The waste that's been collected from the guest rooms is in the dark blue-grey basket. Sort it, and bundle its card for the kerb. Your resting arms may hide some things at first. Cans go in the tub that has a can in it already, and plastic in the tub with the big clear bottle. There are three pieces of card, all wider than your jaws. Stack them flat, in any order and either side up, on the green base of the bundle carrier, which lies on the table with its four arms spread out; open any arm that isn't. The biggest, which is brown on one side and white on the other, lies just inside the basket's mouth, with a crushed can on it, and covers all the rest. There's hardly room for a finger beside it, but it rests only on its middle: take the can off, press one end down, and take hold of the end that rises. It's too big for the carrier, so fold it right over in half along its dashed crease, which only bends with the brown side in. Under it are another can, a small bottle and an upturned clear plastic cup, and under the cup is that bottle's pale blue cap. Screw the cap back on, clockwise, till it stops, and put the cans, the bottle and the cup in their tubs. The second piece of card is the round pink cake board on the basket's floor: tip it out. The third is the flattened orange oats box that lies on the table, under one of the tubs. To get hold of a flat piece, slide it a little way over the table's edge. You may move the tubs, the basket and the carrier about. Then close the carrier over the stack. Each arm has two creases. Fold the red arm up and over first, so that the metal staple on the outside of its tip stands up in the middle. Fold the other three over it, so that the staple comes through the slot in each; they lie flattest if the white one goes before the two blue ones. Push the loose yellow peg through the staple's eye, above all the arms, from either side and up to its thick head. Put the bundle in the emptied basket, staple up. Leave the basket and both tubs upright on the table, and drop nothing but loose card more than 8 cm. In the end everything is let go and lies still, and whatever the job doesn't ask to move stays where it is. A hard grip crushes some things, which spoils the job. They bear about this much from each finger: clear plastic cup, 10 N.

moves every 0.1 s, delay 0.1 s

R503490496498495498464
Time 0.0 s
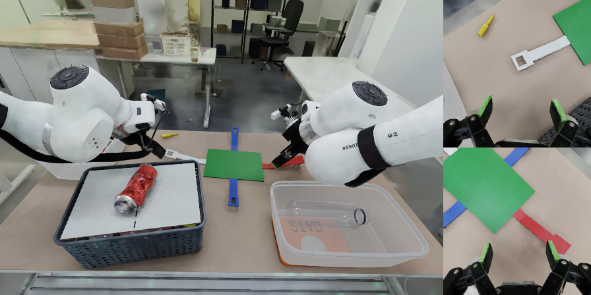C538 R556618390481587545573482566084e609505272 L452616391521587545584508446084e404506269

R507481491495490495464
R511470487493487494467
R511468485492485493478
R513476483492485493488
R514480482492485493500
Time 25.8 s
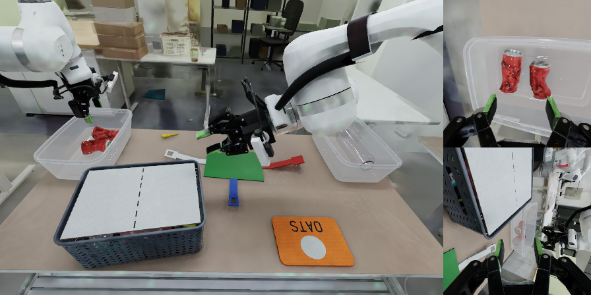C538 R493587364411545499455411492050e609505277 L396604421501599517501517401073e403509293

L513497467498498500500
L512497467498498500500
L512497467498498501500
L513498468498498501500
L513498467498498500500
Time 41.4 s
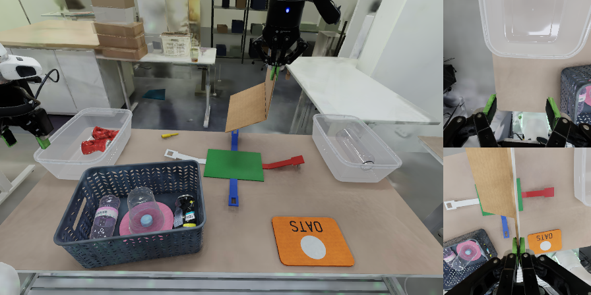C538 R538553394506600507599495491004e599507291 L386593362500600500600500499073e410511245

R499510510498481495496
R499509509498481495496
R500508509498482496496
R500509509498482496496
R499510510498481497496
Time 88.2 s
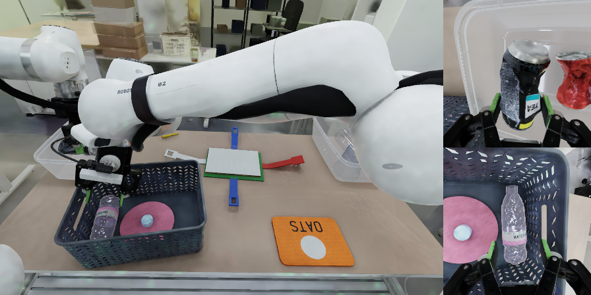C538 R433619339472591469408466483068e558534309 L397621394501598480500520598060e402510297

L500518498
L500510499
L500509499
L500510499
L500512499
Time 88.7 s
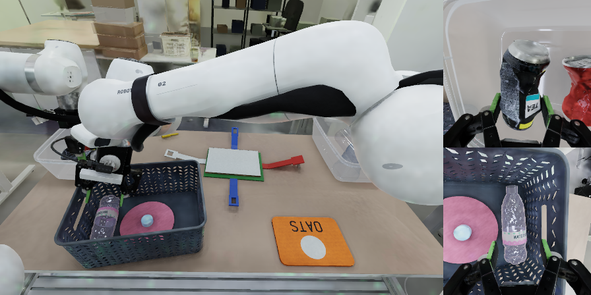C538 R433619339472591469408466483068e558534309 L397628393500598481500519598060e401511299

L500510500
L500507500
L500508499
L500509499
L500507500
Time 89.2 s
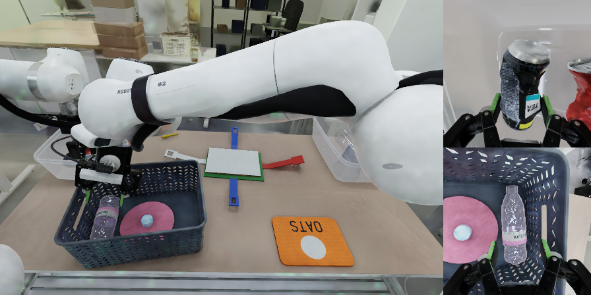C538 R433619339472591469408466483068e558534309 L397633392501598481500519598060e401511300

L500503501
L500502501
L500502501
L500502501
L500502501
hold
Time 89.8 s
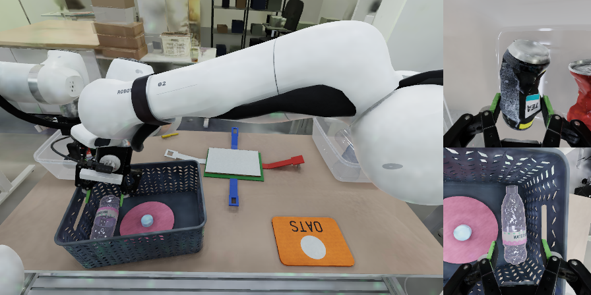C538 R433619339472591469408466483068e558534309 L397633392500598481500519598060e401511301

hold
hold
hold
hold
R499511497 L500500500500500500514
R499521495 L500500500500500500513
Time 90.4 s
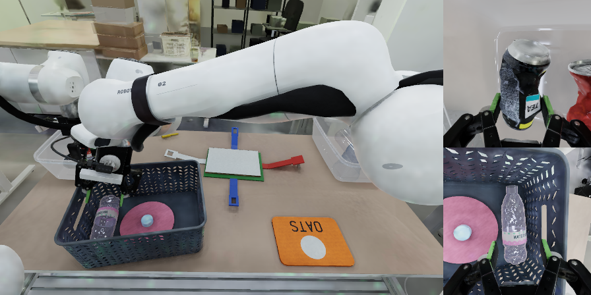C538 R433620339472591468408466483068e557534309 L397634392500598481500519598060e400511301

R497529495 L500500500500500500513
R497528497 L500499500500500501507
R497523499 L500498499
R497521500 L501498499
R498511499 L500484502
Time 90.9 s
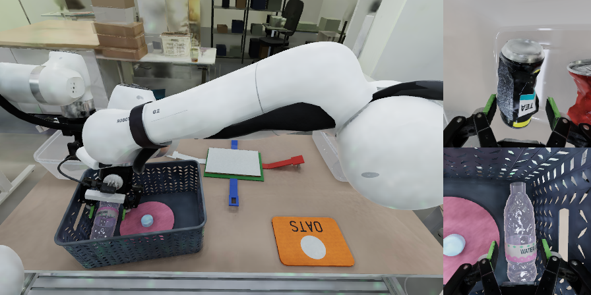C538 R432633338472591468408466483068e555537310 L397634392500598481500519598073e401511301

R499502499 L500469505
R500497499 L500473504
L501477503
L502477505
L501466507
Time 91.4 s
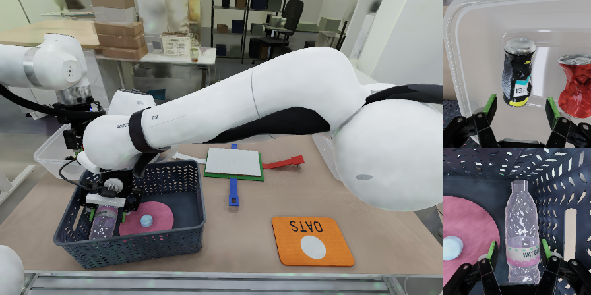C538 R432635337472591468408466483068e554538310 L396623394499598481500519598073e402510298

L501474503
L501484502
L501487503
L501483504
L501485502
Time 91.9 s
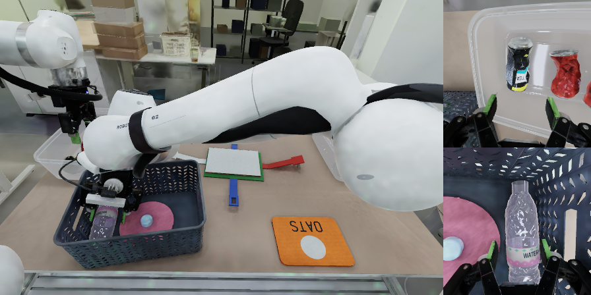C538 R432635337472591468408466483068e554538310 L396611397499598481500519598073e403510296

L501490501
L501492501
L501492501
L501492501
L500492501
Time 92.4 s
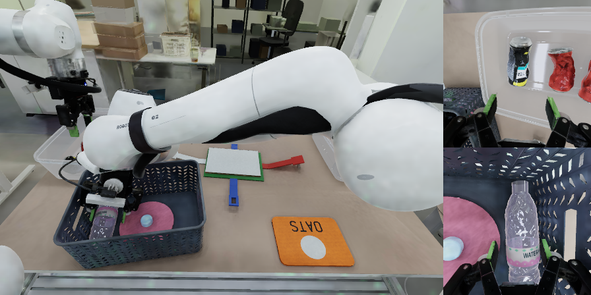C538 R432635337472591469408466483068e554538310 L397606398499598481500519598073e403510296

L501493501
L501496500
L501498500
hold
hold
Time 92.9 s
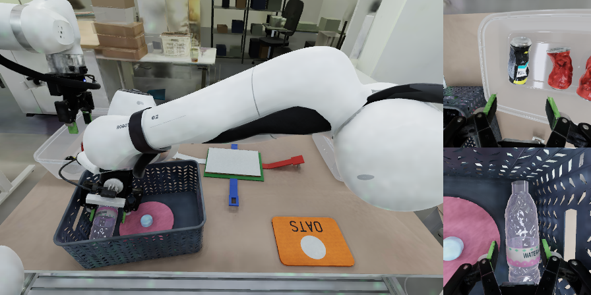C538 R432635337472591469408466483068e554538310 L396603398499598481500519598073e403510296

hold
R500500500500501500460
R500500500500501500460
R500500500500500500460
R500500501500500500460
R500500501500500500460
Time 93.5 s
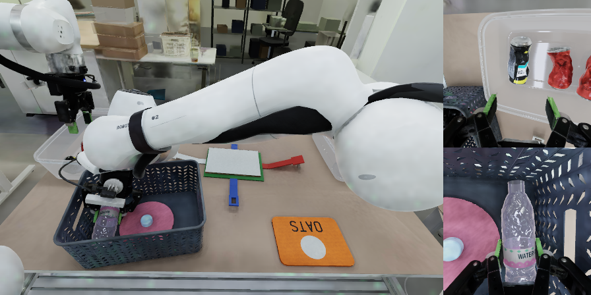C538 R432635337472591469408466484050e554538310 L397603398500598481500519598073e403510296

R500500500500500500460
R500500500500500500460
R501487500 L500500500500500499479
R502473500 L500500500500500500479
R504462501 L500500500500500500482
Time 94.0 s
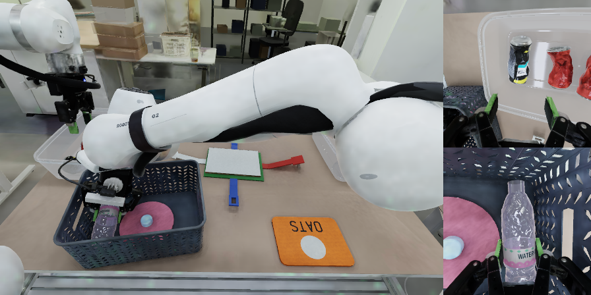C538 R432632337471591469408465483050e555537309 L397603398500598481500519598065e403510296

R505463501 L500500500500500500492
R504469501
R503469501
R503466501
R504466501
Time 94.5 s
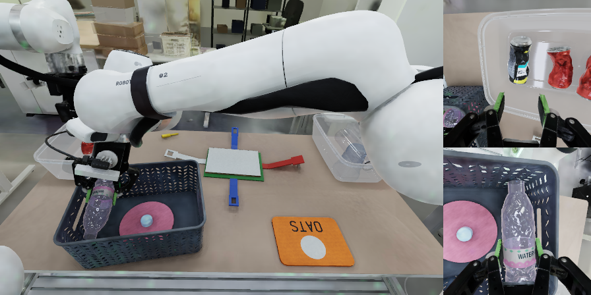C538 R434613338471591469408465484050e559531307 L397603398500598481500519598052e403510296

R507468503499502498490
R510469505499505498490
R511471506499505498490 L500499500
R517478507498509497490
R522486510497514496490
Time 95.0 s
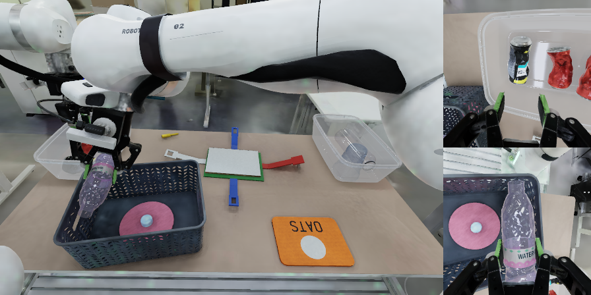C538 R438596340472591469406468491050e564526305 L397603398500598481500519598052e403510296

R525494513497516497490
R524498511496516497490
R522502510496516496490
R522502512497516496490
R523501511497516496490 L509498491501499500500
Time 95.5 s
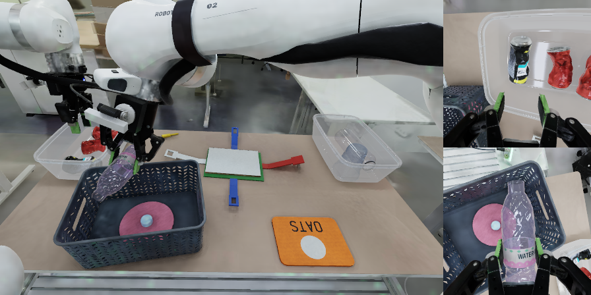C538 R450594346470591471406475522050e572520302 L397603398500598481500519598052e404509295

R524501510497516496490 L518496481
R523502511497516496490 L523493474502498501500
R522502512497516497490 L523493475503498501500
R523501511496516497490 L521495477503498500500
R524501511496516497490 L522495477503498500500
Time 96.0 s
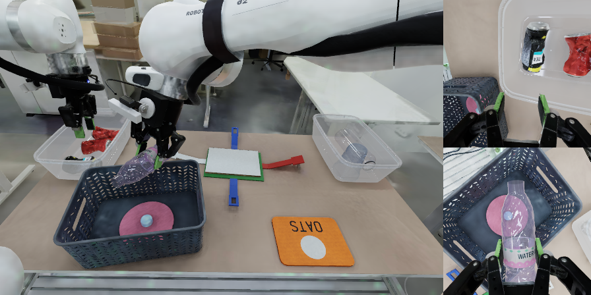C538 R462594353468591475415485551050e579515299 L406600387500599483497517599052e410507283

R524502512496516497490 L522494476502498500500
R525502513496516497490 L523494476502498501500
R526503513496515499490 L522494476502498500500
R527502513496515500490 L522494476503498500500
R527504513497515501490 L522493475503498500500
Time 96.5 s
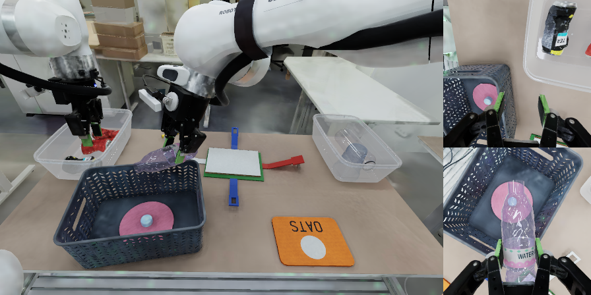C538 R476595360465591477434493575050e586511296 L418597375501599487494513599052e417507267

R526504513497514502490 L523494475
R525504512496513503490 L523494476502498500500
R526504512496512504490 L521494477502498500500
R526504513497511506490 L522494475502498500500
R526506513497510507490 L523494475502498500500
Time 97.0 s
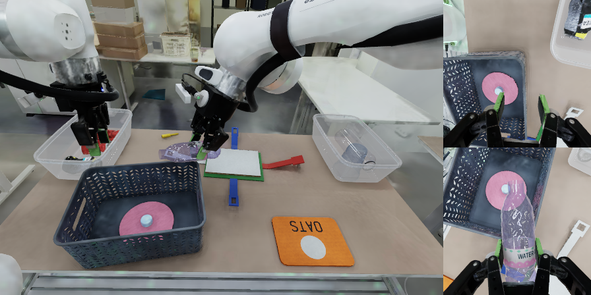C538 R489597368455587480455497589050e594508292 L430593362500600491490509599052e422511251

R526506513497510508490 L524497477503498500500
R525505513498509508490 L524500477503498500500
R525505512498509509490 L525507479502498500500
R525505512498509509490 L525510481502498500500
R526506513498508509490 L525515484502498500500
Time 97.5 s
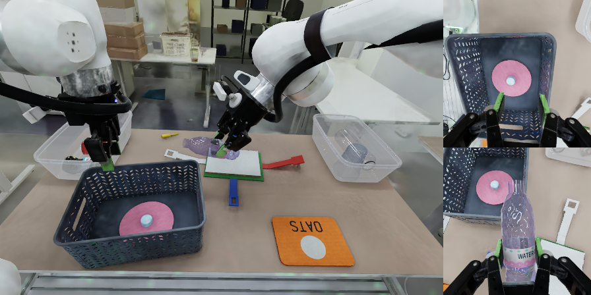C538 R503599375440578486472497596050e600506289 L443594350500600495487505599052e424517237

R526506512498508509490 L525517486503498500500
R525505513498508510490 L523521487503498500500
R526505513498509510490 L522523489503499500500e493504491
R525505513497509509490 L517526491e493501496
R525505512497508509490 L515529493501499500500
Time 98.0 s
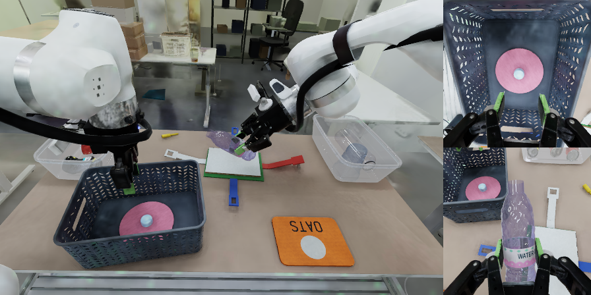C538 R517602383425566494489498599050e605506288 L454604342500600499484501599052e423520230

R520504510498506507490 L508529498
R514504507499504505490 L505525501
R508503504499503503490 L502520501
R504502502 L502511501
R502501500 L502508501
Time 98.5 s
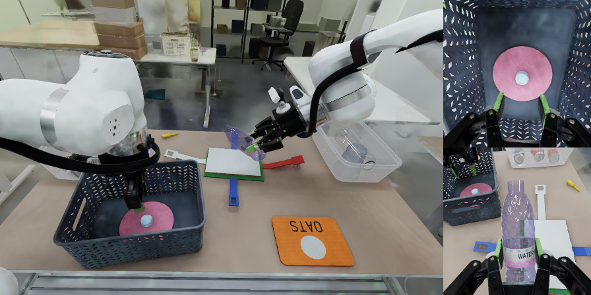C538 R526604388419558499499500600050e606506289 L457617341499600499483501598052e423519232

L502508501
L502511501
L502510501
L502507501
L501507501
